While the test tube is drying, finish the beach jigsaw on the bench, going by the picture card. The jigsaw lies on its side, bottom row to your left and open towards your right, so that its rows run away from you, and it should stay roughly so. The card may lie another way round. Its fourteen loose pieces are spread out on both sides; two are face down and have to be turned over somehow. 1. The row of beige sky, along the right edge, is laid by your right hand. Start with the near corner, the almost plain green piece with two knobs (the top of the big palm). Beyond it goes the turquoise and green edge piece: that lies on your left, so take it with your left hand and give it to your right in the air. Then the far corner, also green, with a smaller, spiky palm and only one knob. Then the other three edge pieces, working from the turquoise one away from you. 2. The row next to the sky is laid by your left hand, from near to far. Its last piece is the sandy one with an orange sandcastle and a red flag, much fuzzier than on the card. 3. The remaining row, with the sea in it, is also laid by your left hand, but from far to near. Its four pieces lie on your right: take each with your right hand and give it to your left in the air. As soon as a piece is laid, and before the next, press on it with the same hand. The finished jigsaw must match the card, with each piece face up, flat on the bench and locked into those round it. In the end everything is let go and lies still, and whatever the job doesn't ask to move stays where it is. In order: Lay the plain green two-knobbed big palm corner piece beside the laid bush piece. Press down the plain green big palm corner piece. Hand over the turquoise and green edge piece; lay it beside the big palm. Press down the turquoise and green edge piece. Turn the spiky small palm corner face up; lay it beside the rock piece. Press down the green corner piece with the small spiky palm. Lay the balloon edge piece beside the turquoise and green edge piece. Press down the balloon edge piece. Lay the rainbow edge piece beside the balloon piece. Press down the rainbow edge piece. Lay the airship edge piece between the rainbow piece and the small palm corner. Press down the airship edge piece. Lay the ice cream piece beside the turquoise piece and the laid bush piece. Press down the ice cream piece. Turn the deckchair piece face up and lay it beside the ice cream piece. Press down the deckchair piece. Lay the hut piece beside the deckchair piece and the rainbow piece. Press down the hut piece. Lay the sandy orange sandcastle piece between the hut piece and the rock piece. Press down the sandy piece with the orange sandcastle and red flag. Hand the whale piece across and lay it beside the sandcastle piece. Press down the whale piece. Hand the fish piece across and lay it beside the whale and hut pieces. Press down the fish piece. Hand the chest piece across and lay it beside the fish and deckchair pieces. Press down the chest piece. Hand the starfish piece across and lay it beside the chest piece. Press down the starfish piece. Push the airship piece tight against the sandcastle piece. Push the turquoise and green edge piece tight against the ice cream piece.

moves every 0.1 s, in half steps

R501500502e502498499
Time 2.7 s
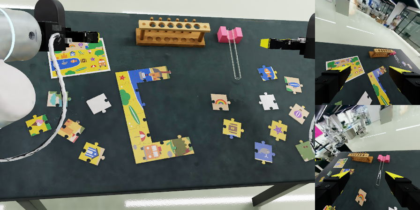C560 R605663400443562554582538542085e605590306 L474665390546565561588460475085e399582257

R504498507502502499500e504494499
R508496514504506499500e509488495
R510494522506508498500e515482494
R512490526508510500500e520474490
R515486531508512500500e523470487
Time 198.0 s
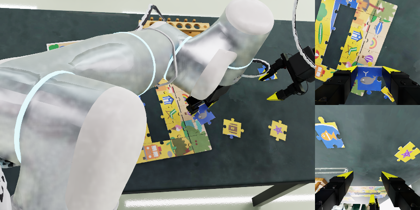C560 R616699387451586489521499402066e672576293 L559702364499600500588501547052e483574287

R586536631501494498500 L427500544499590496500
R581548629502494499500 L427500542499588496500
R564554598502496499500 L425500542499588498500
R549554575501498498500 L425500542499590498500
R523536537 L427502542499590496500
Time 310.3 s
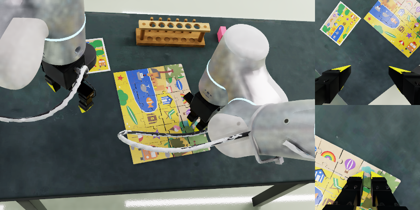C560 R558712354500600500567500426013e611565283 L470678351500600500581500441083e417562250

R494502495
R494500495
R494500495
R494500495
R494500495
R494500495
R494500495
R494500495
R494500495
R494500495
R494500495
R494500493
R494500493
R494502493
R494502495
R494502495
R494500495
R494500495
R494500495
R494500495
R494500495
R492492500
R487484506
R488472508
R490462507
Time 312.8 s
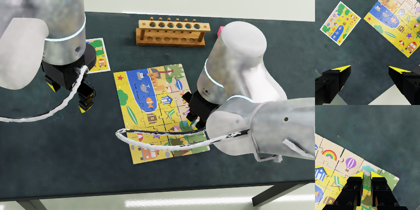C560 R558711353501600498567498426013e611564282 L470678351500600500581500441083e417562250

R481456499503484503500
R474454491503470503500
R457436473501442502500
R442416458501418502500
R425400457502414506540
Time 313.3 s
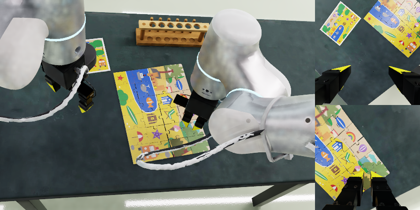C560 R551698347502600498594497467019e619560279 L470678351500600500581500441083e417562250

R425398457502414506540
R441420469502436506540
R455442480502460506539
R479470492501482504527
R489486497501496502512
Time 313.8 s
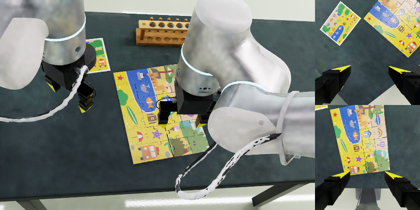C560 R542685341500600499600500508083e626558278 L470678351500600500581500441083e417562250

R496492501
R497494503
R497494503
R496494501
R498496501
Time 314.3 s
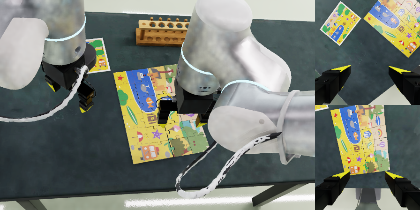C560 R542684341500600499600500508084e626558278 L470678351500600500581500441083e417562250

hold
hold
hold
hold
hold
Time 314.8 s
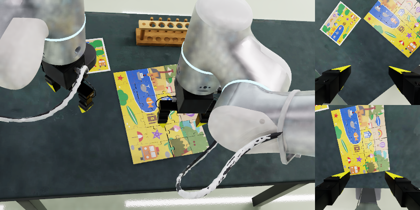C560 R541684341500600499600500508084e626558278 L470678351500600500581500441083e417562250

hold
hold
hold
hold
hold
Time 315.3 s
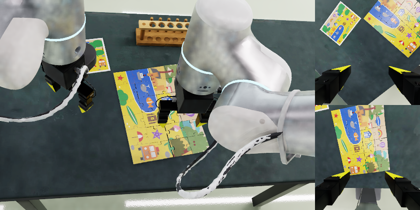C560 R541684341500600499600500508084e626558278 L470678351500600500581500441083e417562250

done
